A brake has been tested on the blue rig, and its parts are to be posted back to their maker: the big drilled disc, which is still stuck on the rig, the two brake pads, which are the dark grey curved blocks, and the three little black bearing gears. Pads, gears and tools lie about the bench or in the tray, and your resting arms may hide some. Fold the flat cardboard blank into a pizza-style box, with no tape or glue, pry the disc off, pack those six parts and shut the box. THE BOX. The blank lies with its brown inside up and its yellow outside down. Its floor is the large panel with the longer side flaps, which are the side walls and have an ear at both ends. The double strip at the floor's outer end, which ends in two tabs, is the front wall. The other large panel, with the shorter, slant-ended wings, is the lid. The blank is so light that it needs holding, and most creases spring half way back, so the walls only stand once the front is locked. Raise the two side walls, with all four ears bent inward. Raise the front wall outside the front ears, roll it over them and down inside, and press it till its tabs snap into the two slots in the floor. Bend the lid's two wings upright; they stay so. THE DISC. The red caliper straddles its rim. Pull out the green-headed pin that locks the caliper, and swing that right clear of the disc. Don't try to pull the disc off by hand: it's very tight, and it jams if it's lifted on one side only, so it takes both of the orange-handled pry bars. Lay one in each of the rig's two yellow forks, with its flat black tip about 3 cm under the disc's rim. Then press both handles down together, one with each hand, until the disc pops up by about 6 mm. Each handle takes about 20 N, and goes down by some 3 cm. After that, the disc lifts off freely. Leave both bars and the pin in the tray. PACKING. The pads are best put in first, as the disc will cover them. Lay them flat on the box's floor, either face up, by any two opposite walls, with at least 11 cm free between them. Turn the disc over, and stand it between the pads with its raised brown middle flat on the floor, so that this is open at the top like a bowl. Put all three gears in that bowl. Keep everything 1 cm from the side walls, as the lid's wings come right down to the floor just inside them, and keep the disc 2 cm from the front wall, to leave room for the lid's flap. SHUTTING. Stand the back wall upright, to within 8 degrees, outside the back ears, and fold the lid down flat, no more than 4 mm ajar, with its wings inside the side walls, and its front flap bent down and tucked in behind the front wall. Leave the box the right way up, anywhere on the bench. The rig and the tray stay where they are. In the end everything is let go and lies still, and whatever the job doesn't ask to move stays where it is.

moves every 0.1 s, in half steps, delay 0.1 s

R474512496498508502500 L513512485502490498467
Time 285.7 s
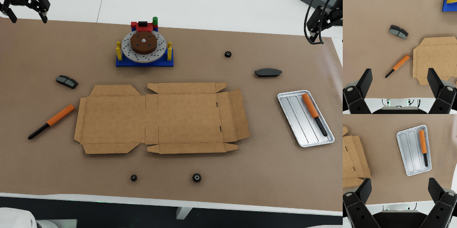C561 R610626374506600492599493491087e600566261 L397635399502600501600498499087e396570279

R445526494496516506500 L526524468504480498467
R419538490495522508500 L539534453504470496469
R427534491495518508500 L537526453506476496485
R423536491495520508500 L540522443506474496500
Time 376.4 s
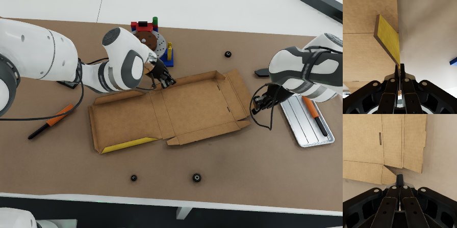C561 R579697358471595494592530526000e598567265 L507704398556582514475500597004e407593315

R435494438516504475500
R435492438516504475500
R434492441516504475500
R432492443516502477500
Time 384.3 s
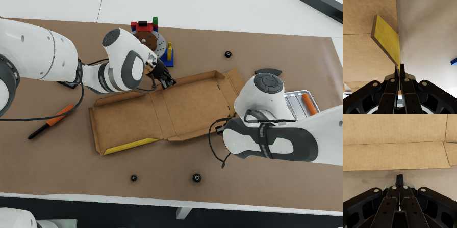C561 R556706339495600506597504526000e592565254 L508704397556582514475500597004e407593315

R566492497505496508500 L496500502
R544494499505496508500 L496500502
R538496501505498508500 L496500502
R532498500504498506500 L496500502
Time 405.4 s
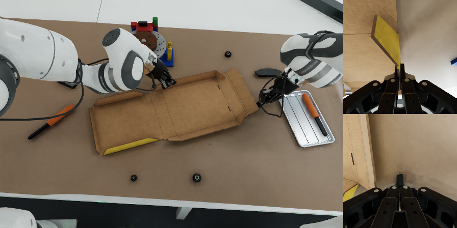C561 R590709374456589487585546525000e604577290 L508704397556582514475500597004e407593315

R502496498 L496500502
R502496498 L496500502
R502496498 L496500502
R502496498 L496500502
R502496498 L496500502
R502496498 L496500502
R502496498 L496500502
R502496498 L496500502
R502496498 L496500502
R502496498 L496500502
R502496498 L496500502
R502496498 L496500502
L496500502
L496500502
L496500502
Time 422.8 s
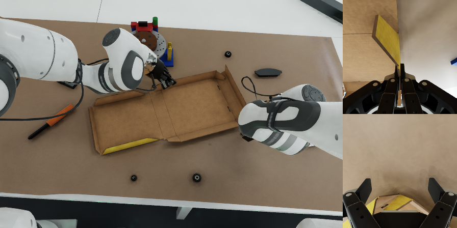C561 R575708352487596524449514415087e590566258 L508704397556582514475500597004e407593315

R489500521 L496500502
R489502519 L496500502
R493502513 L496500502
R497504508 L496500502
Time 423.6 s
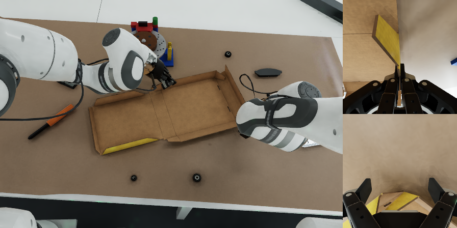C561 R574709355487596525448514416087e591566261 L508704397556582514475500597004e407593315

R500496496 L496500502
R500496496 L496500502
R502496496 L496500502
R502496496 L496500502
R502496496 L496500502
R502496496 L496500502
R502496496 L496500502
R502496496 L496500502
R502496496 L496500502
R502496496 L496500502
R502496496 L496500502
R502496496 L496500502
R502498496 L496500502
L496500502
L496500502
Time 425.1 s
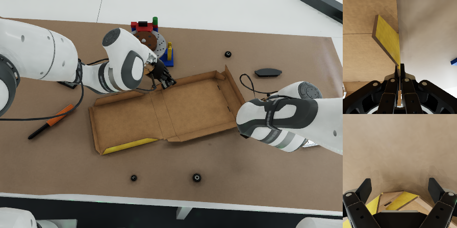C561 R574708355487596525448515416087e591566261 L508704397556582514475500597004e407593315

L496500502
L496500502
L496500502
R490500499500498502500 L496500502
R484498499 L496500502
R482498503500496502500 L496500502
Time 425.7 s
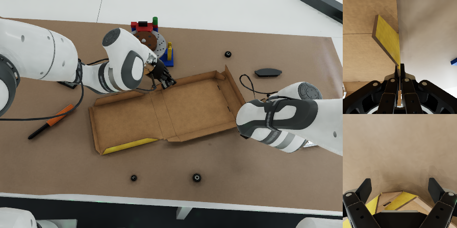C561 R574708355487596525449515415087e590566260 L508704397556582514475500597004e407593315

R487498509 L496500502
R489496517500496502500 L496500502
R490496523 L496500502
R490494525 L496500502
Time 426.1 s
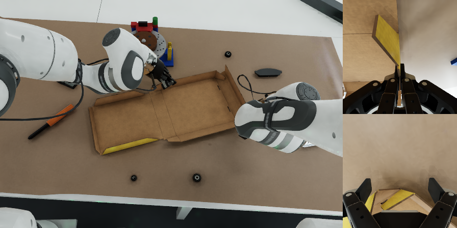C561 R572708355487596525450515415087e590566260 L508704397556582514475500597004e407593315

R490494527500498500500 L496500502
R490494525 L496500502
R492496527500500500500 L496500502
R494496527500502500500 L496500502
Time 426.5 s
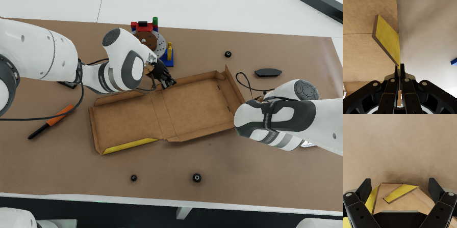C561 R571707357487596526451517415087e590566260 L508704397556582514475500597004e407593315

R494496527 L496500502
R494494530502502500500 L496500502
R492492535 L496500502
R491492537 L496500502
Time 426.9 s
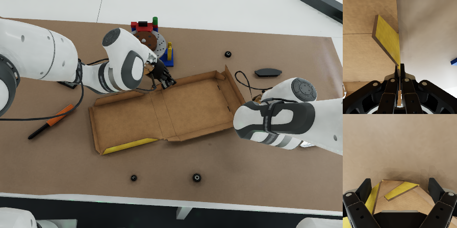C561 R570706358489596526450517415087e590566260 L508704397556582514475500597004e407593315

R491492541 L496500502
R491492541502498502500 L496500502
R491494541 L496500502
R491496541502498502500 L496500502
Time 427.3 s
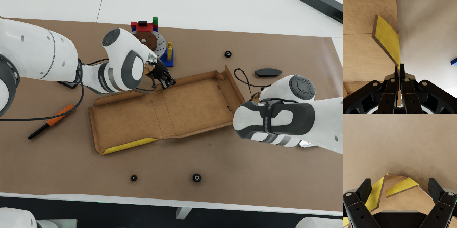C561 R570705360489596527451519415087e590566260 L508704397556582514475500597004e407593315

R491498541 L496500502
R489498537502490502500 L496500502
R484500535502482502500 L496500502
R482500533502474502500 L496500502
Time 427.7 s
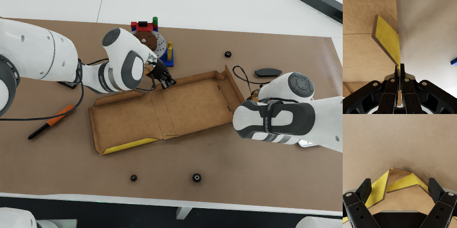C561 R569703362490595529453521414087e590566260 L507704397556582514475500597004e407593315

R480500531502470502500 L496500502
R476502530504470502500 L496500502
R474502528504472502500 L496500502
R472504524504474502500
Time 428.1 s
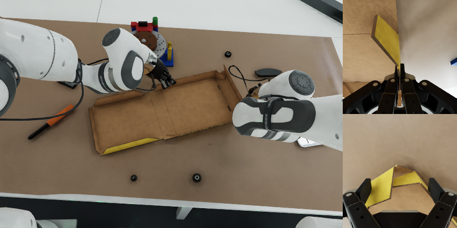C561 R568702363488595529465524410087e590566260 L507704398556582514475500597004e407593315

R469504522504474504500
R469504522506474504500
R470502524506474504500
R470504524504474502500
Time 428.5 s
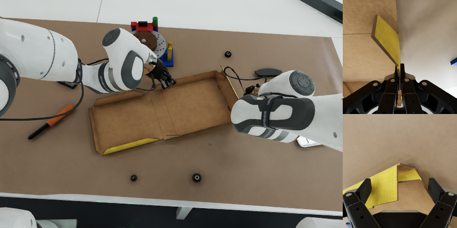C561 R566702363486594530474526407087e590566260 L507704398556582514475500597004e407593315

R470506524500474502500
R469508522496472504500
R471510522494472504500
R471512522492470505500
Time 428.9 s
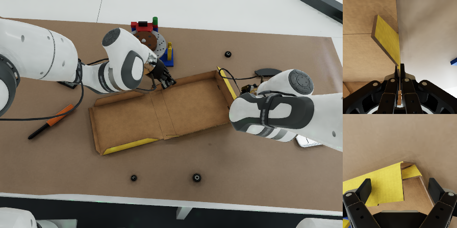C561 R564701363485594529484527405087e590566260 L507704398556582514475500597004e407593315

R471514522492472505500
R471520520492470503500
R471524520492470503500
R471530518490470503500
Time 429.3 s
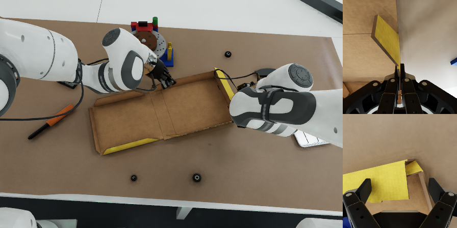C561 R562700363482595525495525403087e590566260 L507704398556582514475500597004e407593315

R473534518490470503500
R477534518492476503500
R483532519494482502500
R489530517494488504500
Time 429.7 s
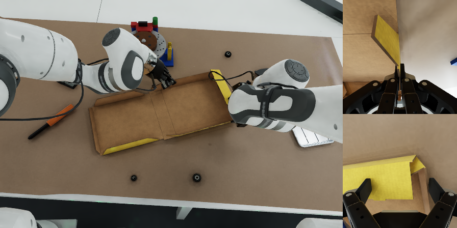C561 R559701363481596521506523403087e591566262 L507704398556582514475500597004e407593315

R491528517494490504500
R493528517494492504500
R493528517494492504500
R493526515494494504500
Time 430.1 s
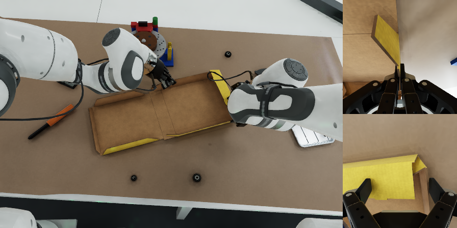C561 R559701364481596521507522403087e591567263 L507704398556582514475500597004e407593315

R495526510494496504500
R496522504
R498518496
R499514492
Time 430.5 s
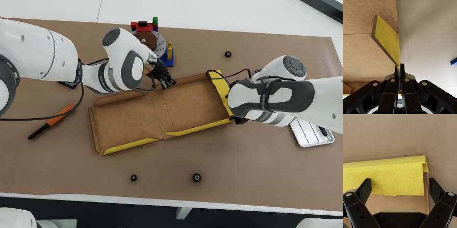C561 R558703367478596519509522403087e592568268 L507704398556582514475500597004e407593315

R501510490
R501508488
R501508488
R501508488
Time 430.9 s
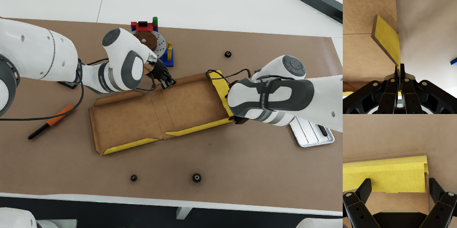C561 R558703367478596519509521403087e593568269 L507704398556582514475500597004e407593315

R507508485500494494500
R511510481501488490500
R516508477503486488500
R520508473503484486500
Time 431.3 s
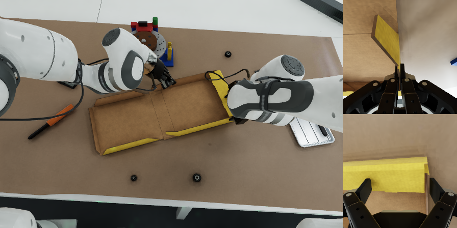C561 R558704367479596518514521403087e593568269 L507704398556582514475500597004e407593315

R524506470505484486500
R528506466505484484500
R532506470505474488500
R534504472505464490500
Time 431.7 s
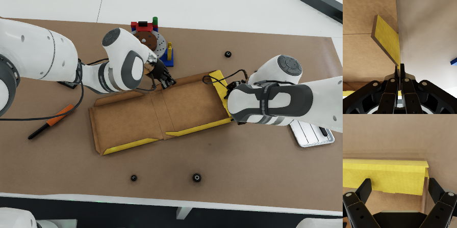C561 R559704366482597518524522405087e593568269 L507704398556582514475500597004e407593315

R536504475503456492500
R536504477502456494500
R534504478500456496500
R533504480500456498500
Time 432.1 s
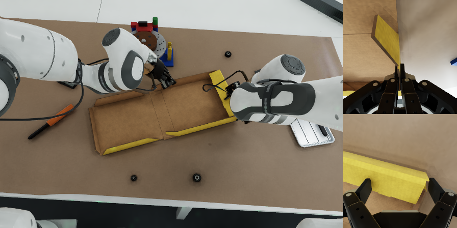C561 R562704366482597518547524415087e593568269 L507704398556582514475500597004e407593315

R533504482500456498500
R531504484498456500500
R529504486498456500500
R527506490498456500500
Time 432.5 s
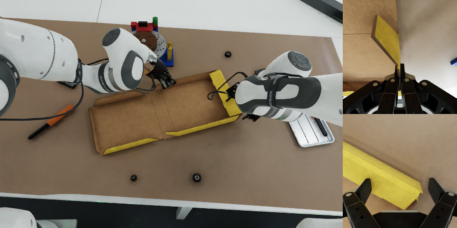C561 R565704366480597514567524430087e594568269 L507704398556582514475500597004e407593315

R526506494498456502500
R524506496498454502500
R518504499500454504500
R510502503500456504500
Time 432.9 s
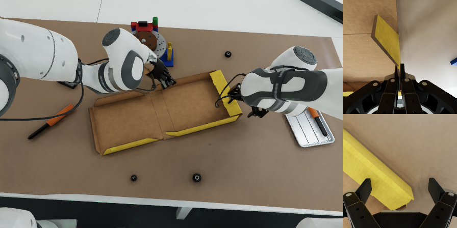C561 R568704367478597509585524452087e596568271 L507704398556582514475500597004e407593315

R504500504500456506495
R500498506500456506495
R499496508501454508490
R498498506501454508494
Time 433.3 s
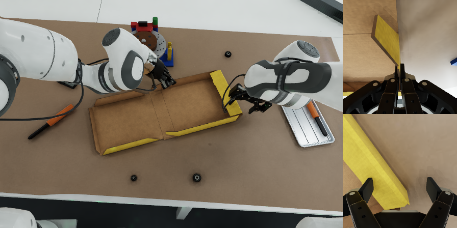C561 R569704368475597505592526471082e597569273 L507704398556582514475500597004e407593315

R499496510501454508489
R501498510500454506494
R501496510500454506489
R503498510502454506494
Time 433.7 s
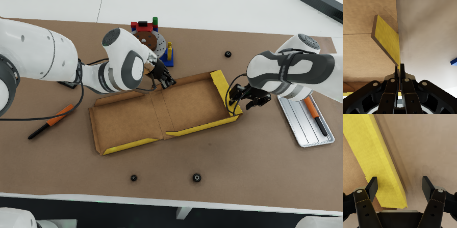C561 R568703369471596499596529495071e598570276 L507704398556582514475500597004e407593315

R501498512502454506489
R503500512502454504494
R501496508500466504489
R500498504500480504495
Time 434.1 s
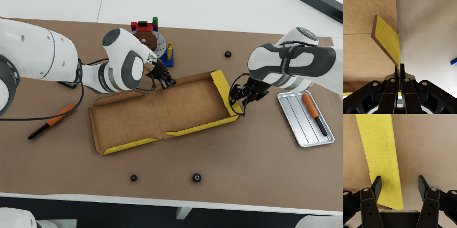C561 R567702371469595493593531518059e600572280 L507704398556582514475500597004e407593315

R498496500500490504487
R498496500502494502493
R494494498502496502485
R498496498502496502493
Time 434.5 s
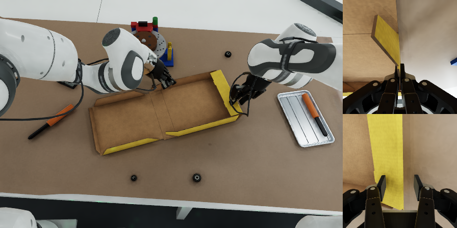C561 R566701371468594490591533525047e600572281 L507704398556582514475500597004e407593315

R498496498502498502485
R504500500502500502492
R504500500502502502492
R508504499
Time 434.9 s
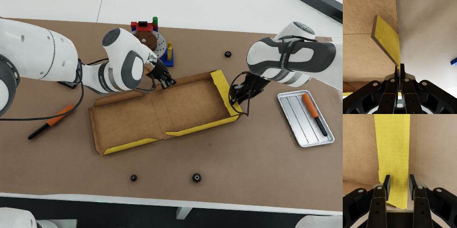C561 R564700371468594489590534527032e600572281 L507704398556582514475500597004e407593315

R510504499
R510504499
R510504499
R510504499
R510504499 L496500502
R510504499
R510504499
R510504499
R510504499
R510504499
R510504499
R510504499
R510504499 L496500502
R510504499
R502504502
R496504502502502502500 L496500502
R490502499
R482502497 L496500502
R474502496
R467502492
R465504492
R470508494504502500500
R476508496504504498500
